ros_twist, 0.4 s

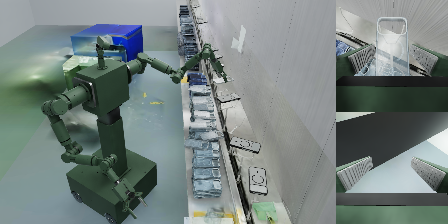R 676 -413 -29, 75 0 -66, 0 -100 0, 85. L 632 725 344, 28 42 -86, 85 -53 1, 80. Base. Head 59 28. Camera 1353 -1154 1293, -47 70 -54, 83 56 0

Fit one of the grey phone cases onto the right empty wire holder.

right_twist: {linear: {x: 0.000, y: 0.000, z: 0.000}, angular: {x: 0.00, y: 0.00, z: 0.00}}
right_gripper: {position: 0.085}
left_twist: {linear: {x: -0.001, y: 0.001, z: -0.010}, angular: {x: 0.00, y: 0.00, z: 0.00}}
left_gripper: {position: 0.075}
cmd_vel: {linear: {x: 0.000, y: 0.000}, angular: {z: 0.000}}
head: {pan: 0.00, tilt: 0.00}
